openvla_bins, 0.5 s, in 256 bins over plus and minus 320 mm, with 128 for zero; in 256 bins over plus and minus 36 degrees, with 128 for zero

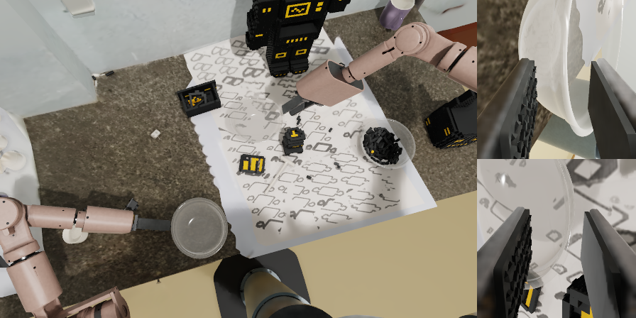R 145 -141 825, -61 31 73, 78 9 62, 23. L -193 171 751, 88 18 44, 48 -24 -85, 23. Camera 833, 0 -30 -96

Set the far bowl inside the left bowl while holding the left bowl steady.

125 132 136 128 128 128 74 131 128 130 124 126 128 68
